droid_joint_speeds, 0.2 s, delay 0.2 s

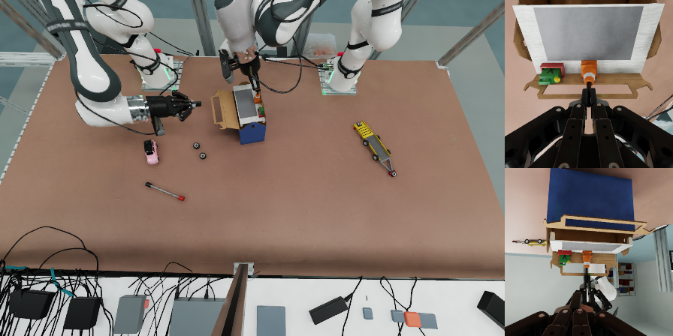R joints 2 2 11 -133 70 98 45, 375 -182 304, -37 86 -35, -92 -39 1, 0. L joints -68 13 7 -101 3 100 16, 272 44 274, -5 24 -97, -98 -19 0, 7. Camera 839 28 932, -32 0 -95, -2 100 1

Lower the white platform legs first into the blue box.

[0.00, 0.00, 0.00, 0.00, 0.00, 0.00, 0.00, 1.00, 0.00, 0.00, 0.00, 0.00, 0.00, 0.00, 0.00, 1.00]
